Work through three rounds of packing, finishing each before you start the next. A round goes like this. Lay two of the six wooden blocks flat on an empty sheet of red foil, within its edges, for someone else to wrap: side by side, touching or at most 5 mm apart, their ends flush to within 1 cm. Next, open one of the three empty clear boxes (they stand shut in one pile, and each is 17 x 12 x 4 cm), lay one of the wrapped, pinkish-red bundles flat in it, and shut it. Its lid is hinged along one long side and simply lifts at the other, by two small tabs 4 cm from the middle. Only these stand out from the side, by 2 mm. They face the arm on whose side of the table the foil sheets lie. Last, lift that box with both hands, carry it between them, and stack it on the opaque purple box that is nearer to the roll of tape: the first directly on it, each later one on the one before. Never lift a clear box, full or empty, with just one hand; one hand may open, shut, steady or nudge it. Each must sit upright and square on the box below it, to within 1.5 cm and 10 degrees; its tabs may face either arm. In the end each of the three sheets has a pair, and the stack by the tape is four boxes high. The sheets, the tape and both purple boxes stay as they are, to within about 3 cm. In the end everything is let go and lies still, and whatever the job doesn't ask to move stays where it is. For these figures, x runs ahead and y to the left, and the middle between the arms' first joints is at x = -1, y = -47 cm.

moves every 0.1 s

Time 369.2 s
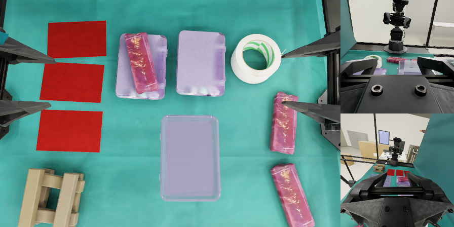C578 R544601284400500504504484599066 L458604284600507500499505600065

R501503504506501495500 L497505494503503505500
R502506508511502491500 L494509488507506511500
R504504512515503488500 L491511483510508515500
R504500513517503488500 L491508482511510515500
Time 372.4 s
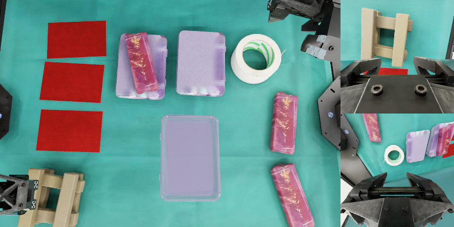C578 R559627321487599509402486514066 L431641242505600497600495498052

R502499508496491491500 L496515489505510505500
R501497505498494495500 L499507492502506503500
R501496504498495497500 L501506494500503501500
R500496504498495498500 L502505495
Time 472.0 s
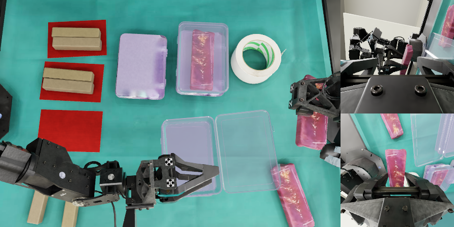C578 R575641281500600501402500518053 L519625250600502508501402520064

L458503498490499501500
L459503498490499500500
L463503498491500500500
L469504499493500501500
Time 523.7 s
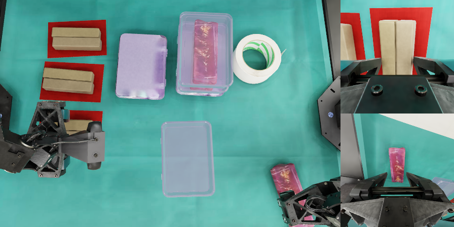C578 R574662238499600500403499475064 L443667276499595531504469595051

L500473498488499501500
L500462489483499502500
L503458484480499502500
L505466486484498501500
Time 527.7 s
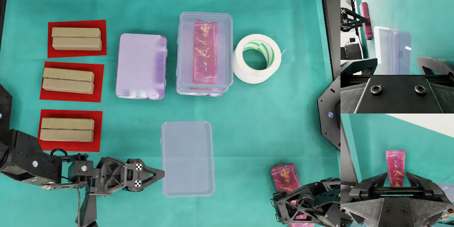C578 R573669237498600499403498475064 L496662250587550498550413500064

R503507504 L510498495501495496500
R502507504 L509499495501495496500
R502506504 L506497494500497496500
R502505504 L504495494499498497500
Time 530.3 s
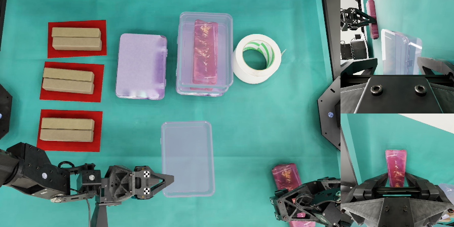C578 R574671238499600500403499475053 L501661247589546502546411502064

R500500500501500500488 L508498505502500499500
R500500500500500500487 L504496505502500497500
R499488500 L502493503501500495500
R499477499 L501491503501499493500
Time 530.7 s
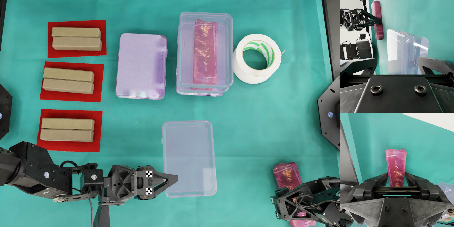C578 R575670239500600502403500475053 L503658248591541503541409502064

R499464498 L500491504501499492500
R500457496 L499491503501500492500
R499461496 L499494500501501493500
R501465496 L500492500501500493500
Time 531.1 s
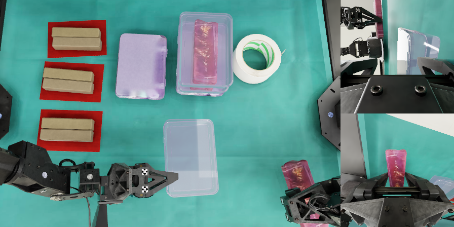C578 R575658239500600502403501475053 L504653249595531503531405502064

R502467495 L501490500502500492500
R502476495 L503486500502501487500
R500486494 L505483501502501484500
R499493495 L511479501502500484500
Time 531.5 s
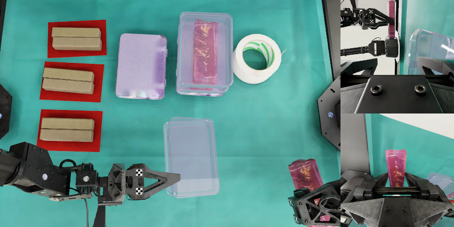C578 R576653239500600502403501475053 L506645248599514503514401501064

R499494494 L517477502502500486500
R498494495 L519478502501500488500
R498494494 L526481505501499493500
R499496495 L532484506501499496500
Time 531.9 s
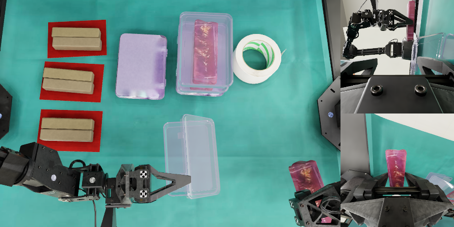C578 R576652238500600501403500475053 L513636248600501502500400501064

R500498498 L535484505
L538491507
L541497505
L542499505
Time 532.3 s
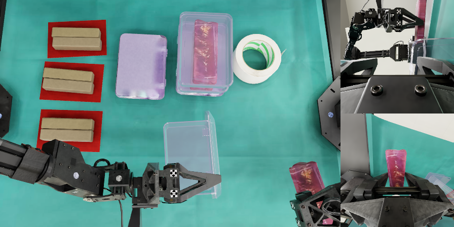C578 R576651238499600501403499475053 L525631248600499502499400501064

L542504506
L542507505
L516510504498499501500
L489509504494498501500
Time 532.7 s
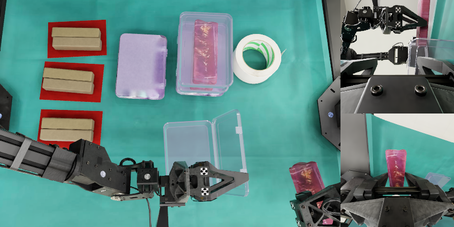C578 R576651238499600501403499475053 L534632249600500503500400503064

L470508502491499501500
L460505499489499501500
L459500497489500500500
L458501497489500501500
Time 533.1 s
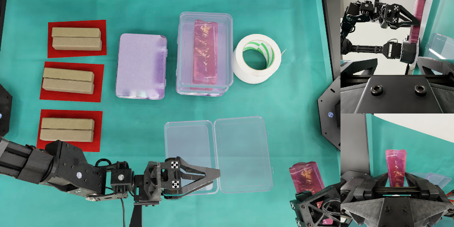C578 R576651238499600501403499475053 L522635249600502504501401516064

L457502500489499501500
L458503500489499501500
L459504499490500501500
L463504499491500501500
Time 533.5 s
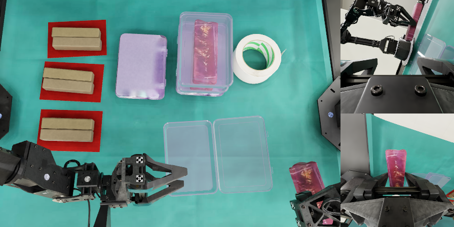C578 R576651238499600501403499475053 L508635248600503504502405530064

L468504500493500501500
L473504500494500501500
L480503501496500501500
L484504501497500501500
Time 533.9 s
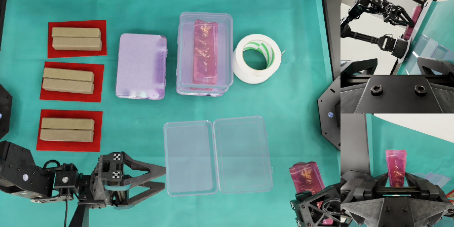C578 R576651238499600501403499475053 L500635248600504504502407537064

L486504502498500501500
L487504501498500501500
L488504500
L490503501498500501500
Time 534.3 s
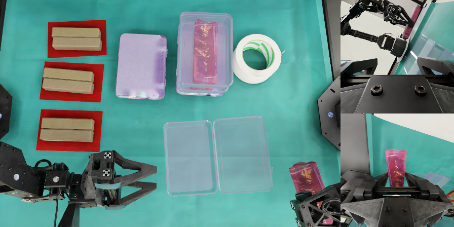C578 R576651238499600501403499475053 L496636248600504504502409540064

L490504500
L490505501498500501500
L492505501
L495504500
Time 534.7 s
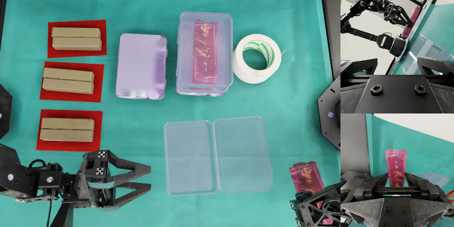C578 R576651238499600501403499475054 L494636248600504504502410543064

L497504501
L497505501
L497504501
L497504501
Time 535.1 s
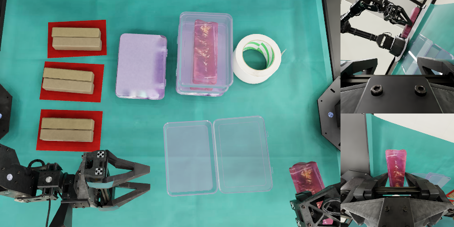C578 R576651238499600501403499475054 L493636248600505504503410543064

L498503501
L499502500
hold
hold
R486500505500503500490 L497507505493499501500
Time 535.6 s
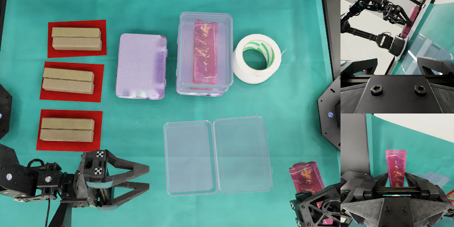C578 R575651238499600501403499475054 L493637248600505504503410544064

R472501509500507500490 L495512510486498502500
R475501508500507500490 L496510509490498502500
R472501509500506500490 L497512510492498503500
R468501510501505499490 L497513511490498503500
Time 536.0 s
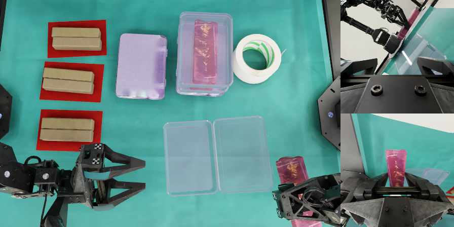C578 R566651241499600501402499482054 L491639250600507504504418557064

R461501513501507499490 L496515513488498503500
R470501511500505500490 L498513512492498502500
R471501510500504500490 L498513511492497503500
R467501510500504500490 L498514512490497503500
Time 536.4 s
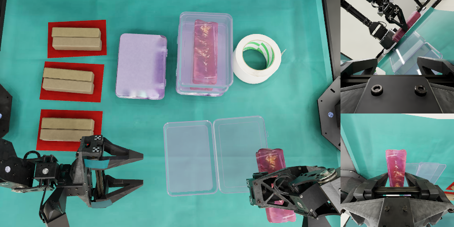C578 R555651245499600501401499489054 L490641252599509504504427568064

R461501513500505500490 L497516513488497504500
R470501511500503500490 L498514511492498503500
R471501510500502499490 L499515510492497504500
R467500510500502499490 L498516509491497505500
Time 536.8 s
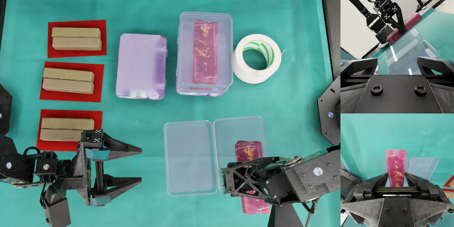C578 R544652249499600501400499493054 L489645254599513505504437578064

R461499512 L498518512489497506500
R471500511 L499515510492497505500
R471500510 L499516510493497505500
R467499510500501500490 L499517508491497506500
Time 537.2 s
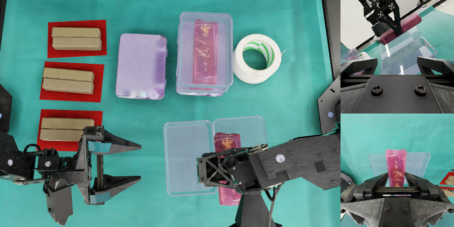C578 R532652253500600501400500494054 L488648256598517505505448585064

R461499512 L499519508489497507500
R470499511 L499516507493497506500
R470503510 L500517507492497507500
R468508510 L501519507489496508500
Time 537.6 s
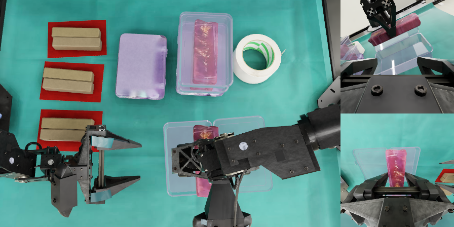C578 R521653258500600501400500496054 L488652257597524505505460592064

R469508510 L501519507489496508500
R480516508 L502521506488495509500
R491521503 L503522504486494510500
R497517500 L504516504490495507500
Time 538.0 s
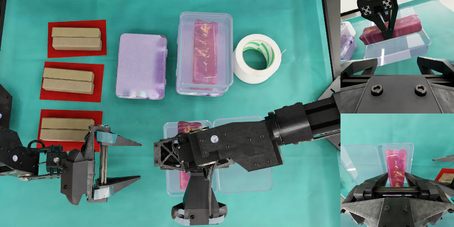C578 R514659260499600501400499497054 L487658257594535505504477597064

R500517499 L504515503491495507500
R502517500 L505515504491495507500
R503518500 L505516504490494507500
R503513500 L504512503494496505500
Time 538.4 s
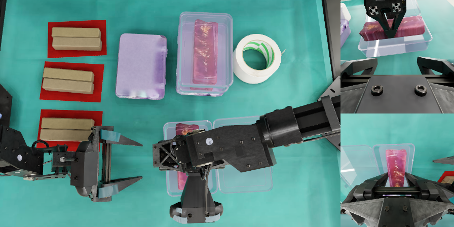C578 R514664260499600501400499496054 L488662257590542505500489599064

R504511500 L504510504495496504500
R504510500 L504509504495496504500
R504510499 L504509504496496504500
R503510500 L504509503496497504500
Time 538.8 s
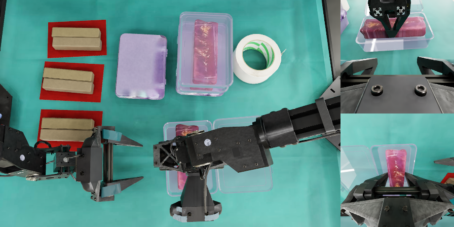C578 R514667260499600501400499496054 L488664257588546505497495600064

R503510499 L505508503496497503500
R504510500 L504509504496497503500
R504507500 L504507503498498503500
R504504500 L504505502
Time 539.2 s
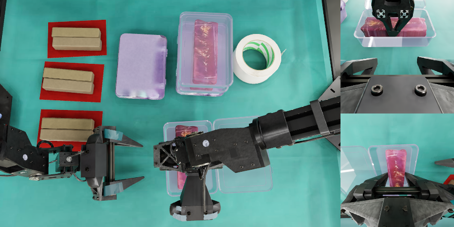C578 R514670260499600501400499496054 L488666257587549505495500600064

R503502500 L504502503
R503501500 L504502504
R503500499 L504501503
R503501500 L503502502
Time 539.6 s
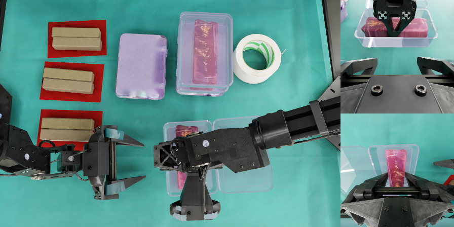C578 R514670260499600501400499496054 L489666258587550505494500600064

R503500500 L501502502
hold
hold
hold
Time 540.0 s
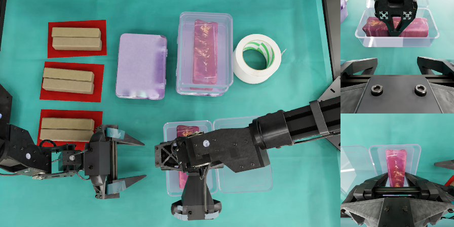C578 R515671260500600501400500496054 L489666258586550505494500600064

hold
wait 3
R500499499500499500514
R500499499500499500510
R499498499500499501508
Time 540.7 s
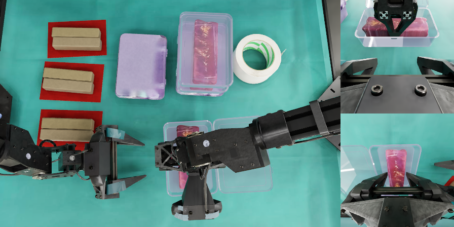C578 R515671260500600501400500495062 L489666258586550505494499600064

hold
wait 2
R501485500
R501468499
R505453500500500502500
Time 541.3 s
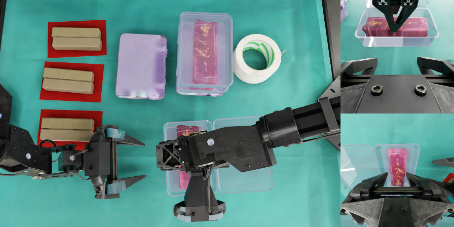C578 R516664260500600501400500495062 L489666258586550505494499600064

R508445500499500505500
R520459500497500510500
R532479502497501512500
R537491503496501513500
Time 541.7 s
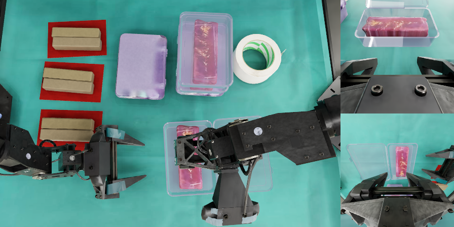C578 R524651261488599498401488495062 L489666258586550505494499600064

R539496502496500514500
R540499503496500514500
R540500502496500513500
R527502501497501508500
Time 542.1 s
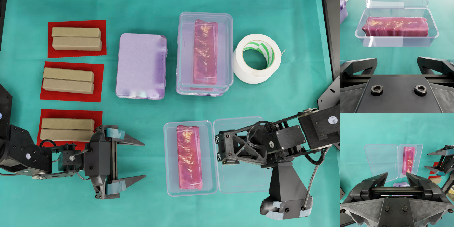C578 R537648261471595493405471495062 L489666258586550505494499600064

R527503502497501508500
R532503503496500510500
R538501502495499512500
R526503501496500507500
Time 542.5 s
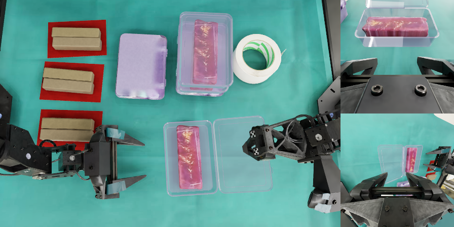C578 R548646262458590488410457495062 L489666258586550505494499600064

R524514501496499508500
R526525502495499511500
R516535501496499511500
R504542500497500508500
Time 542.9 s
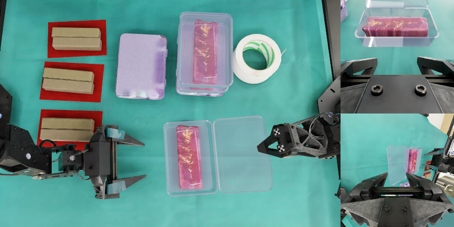C578 R555653262445582482417444496062 L489666258586550505494499600064

R490535500499501503500
R481526499501501501500
R480500501
R479478501
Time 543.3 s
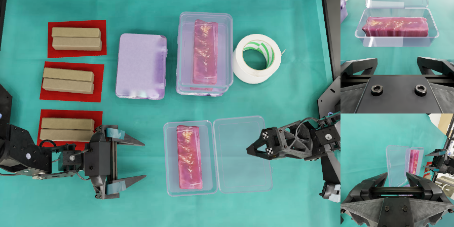C578 R551657261443580482419441495062 L489666258586550505494499600064

R478463501501503498500
R476457500500503498500
R469458500501503499500
R462462500501503499500
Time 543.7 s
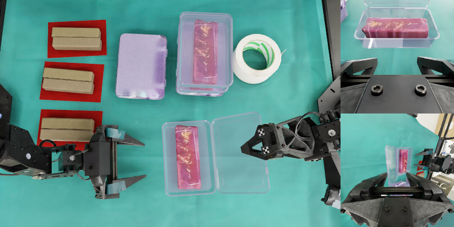C578 R543642261442580484419441495063 L489666258586550505494499600064

R458472499501503499500
R456481499501503498500
R462488499501503498500
R463496500501503498500
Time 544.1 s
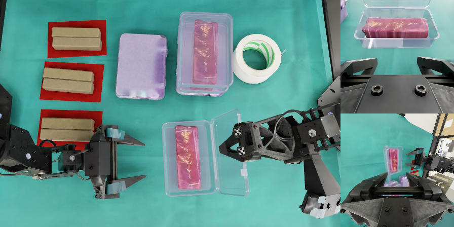C578 R531634260442581486419441496063 L489666258586550505494499600064

R463501501
R465503501
R471503501
R475505501
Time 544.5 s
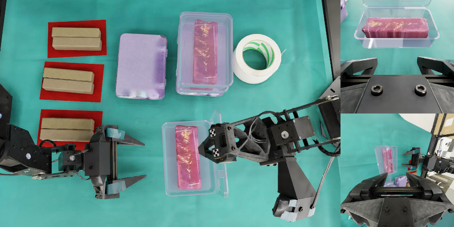C578 R521633260443581487419442495063 L489666258586550505494499600064

R478506501
R480506502
R482505502501502500500
R483505502
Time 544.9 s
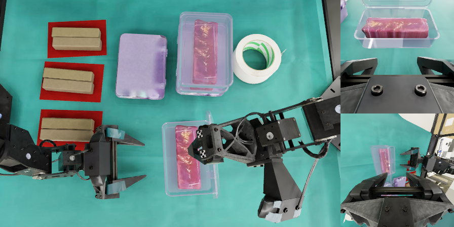C578 R517634260443581488419442495063 L489666258586550505494499600064

R484506502
R484505501
R485505501
R488505502
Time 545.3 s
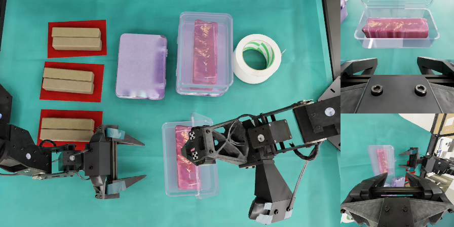C578 R515635259443581488419442494063 L489666258586550505494499600064

R490503502
R491503502
R492504503
R492503503
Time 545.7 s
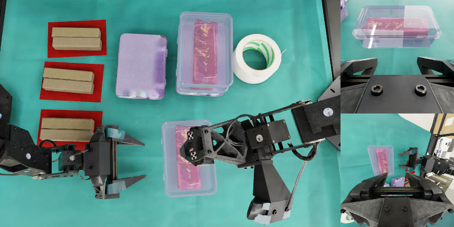C578 R514635260443581488419442495063 L489666258586550505494499600064

R493505502
R494503502
R497501501
hold
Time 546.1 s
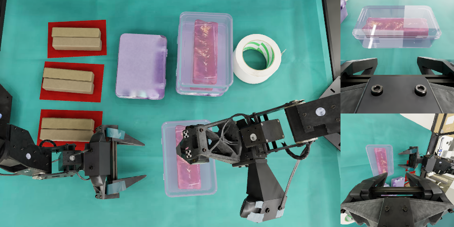C578 R513636260443581489419442496063 L489666258586550505494499600064

hold
hold
hold
hold
R510510501500500500490 L503500500
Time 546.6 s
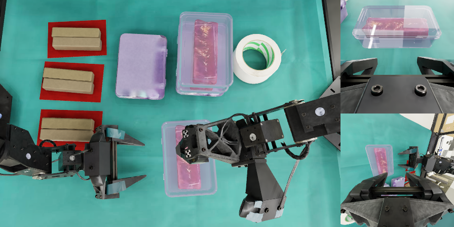C578 R512636260443581489419442496061 L489666258586550505494499600064

R522522501500500499490 L506502500
R531529502500499499477 L507504500
R535530502500498499482 L507504501
R534528500500498500490 L507504501
